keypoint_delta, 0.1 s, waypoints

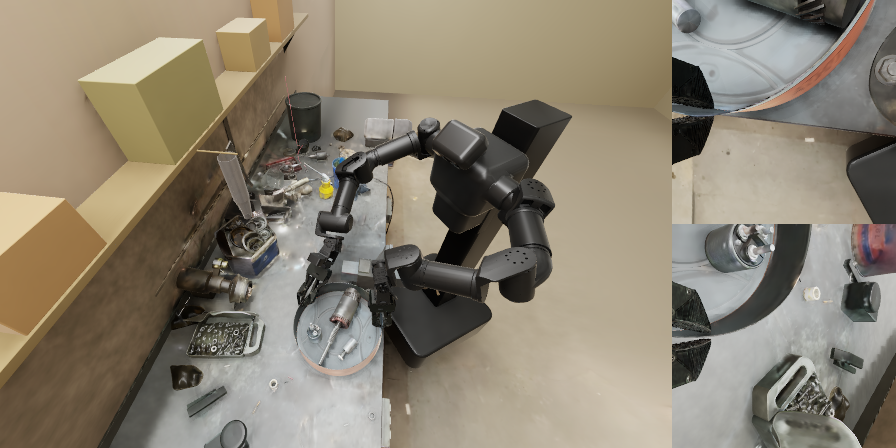R -128 990 498, -47 59 -65, -83 -5 56, 7. L 161 976 410, 9 98 -17, 99 -10 -2, 5. Camera 1060, 0 74 68, 100 0 0

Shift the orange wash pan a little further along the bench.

R496483494489492500501493492 L497497502490501499500499499
